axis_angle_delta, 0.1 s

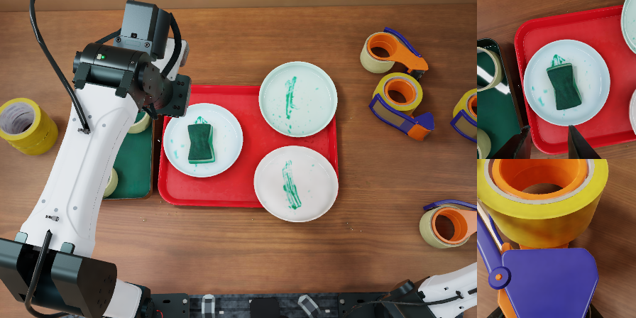R 338 -553 59, 65 25 -72, 39 -92 3, 39. L 365 168 248, 34 -9 -94, -20 -98 2, 25. Camera 27 36 890, 33 1 -94, 0 -100 -2

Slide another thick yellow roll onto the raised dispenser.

right position: -0.7 1.3 -2.3; rotation: 0.96 -0.02 0.27 3.7; gripper: 0.0
left gripper: 2.6
